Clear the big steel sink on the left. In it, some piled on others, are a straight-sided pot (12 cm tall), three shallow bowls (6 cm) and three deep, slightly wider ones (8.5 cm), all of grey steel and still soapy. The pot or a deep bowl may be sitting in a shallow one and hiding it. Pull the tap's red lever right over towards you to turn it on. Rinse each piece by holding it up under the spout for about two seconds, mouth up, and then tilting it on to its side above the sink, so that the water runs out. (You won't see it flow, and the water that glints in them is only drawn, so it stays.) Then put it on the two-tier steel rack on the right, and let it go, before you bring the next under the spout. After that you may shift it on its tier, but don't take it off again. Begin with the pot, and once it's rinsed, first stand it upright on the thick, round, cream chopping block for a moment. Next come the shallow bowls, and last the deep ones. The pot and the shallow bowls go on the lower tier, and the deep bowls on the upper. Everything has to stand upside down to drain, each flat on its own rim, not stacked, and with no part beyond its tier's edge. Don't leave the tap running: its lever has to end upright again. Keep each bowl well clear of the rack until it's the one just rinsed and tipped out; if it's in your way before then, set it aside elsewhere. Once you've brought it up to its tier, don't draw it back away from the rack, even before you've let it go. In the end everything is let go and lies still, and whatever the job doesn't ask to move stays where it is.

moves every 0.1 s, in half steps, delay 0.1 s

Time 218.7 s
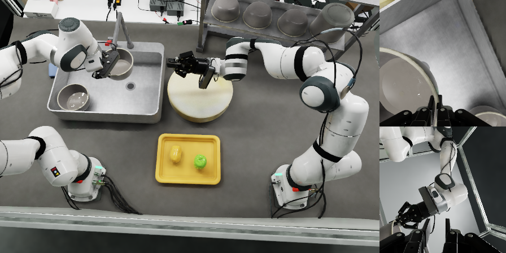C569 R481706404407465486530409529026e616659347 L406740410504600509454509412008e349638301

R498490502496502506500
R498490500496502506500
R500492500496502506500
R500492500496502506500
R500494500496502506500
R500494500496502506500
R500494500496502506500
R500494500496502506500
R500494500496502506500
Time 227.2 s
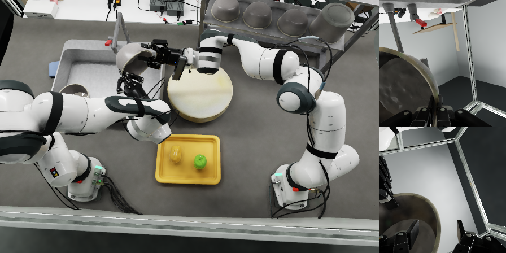C569 R451694409408462488533411531060e600671351 L430710397445488583419483444008e389636307

R502498496
R502498496
R502498496
R502498496
R502498496
R502498496500500500460
R502498496500500500460
R502498498500500500460
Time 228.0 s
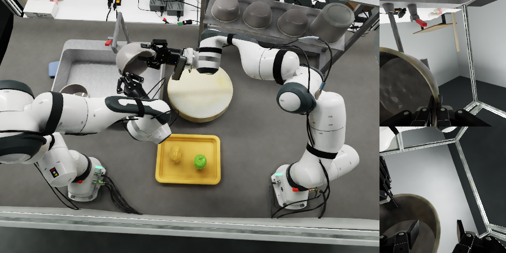C569 R451694408408462487532411531052e600671351 L430710397445488583419483444008e389636307

R504500500500500500460
R504500500500500500473
R504500500500500500481
R504496502500502502491
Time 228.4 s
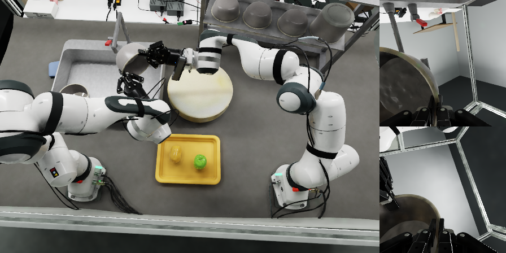C569 R451694408408463487532410531009e600671351 L430710397445488583419483444008e389636307

R504496500500502502491
R504496500500502502491
R504496500
R504496500
R504496500
R504496500
R504496500
R504496500
R504496500
R504496500
R504496500
R504496502
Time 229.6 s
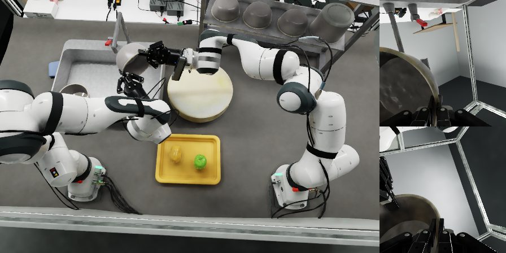C569 R451694408408463487532410530009e600671351 L430710397445488583419483444008e389636307

R504496502
R504496502
R504496502
R504496502
R504496502
R504496502
R504494502
R504494502
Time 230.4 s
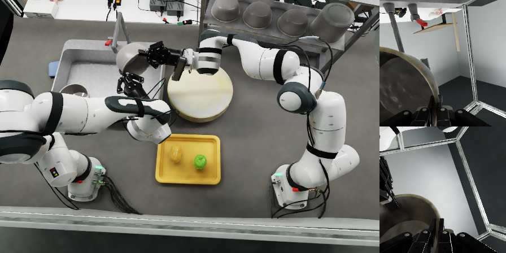C569 R451695408408463488532410530009e600671351 L430710397445488583419483444008e389636307

R504494502
R502494502
R502494502 L498502500500498498539
R502494502 L498502500500498498539
R502494502 L498502500500498498539
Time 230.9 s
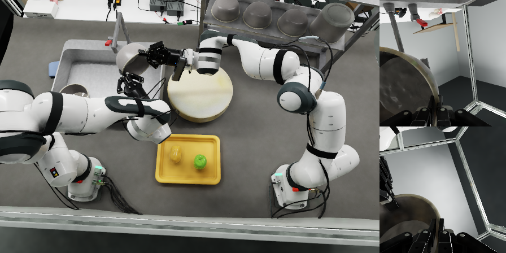C569 R451694408408462488533411531009e600671351 L430710397445488583419483444014e389636307

R502498496 L500502500500500500527
R498500494 L502500498500500500515
R498502492
R498502492
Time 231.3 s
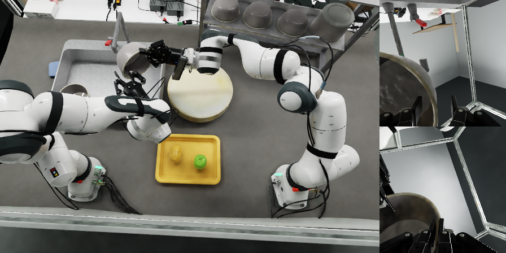C569 R452694409408461489534411531009e601671351 L429710398444488582419484443046e389636307

R498502492
R498502492
R498504492
R498504492
R498504492
R498504494
R498502494
R498502494
R498502494 L520504473
R498504494 L537508450
R496504496 L539506447
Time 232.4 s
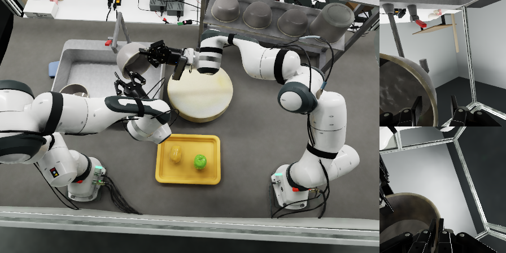C569 R452693409408461488534411531009e601671351 L430711396444489582419484443046e389636306

R497504524 L541506449
R497502554 L535508454
R506500566504502498492 L519512459502496500500
R512498569508504498492 L507514457504494496500
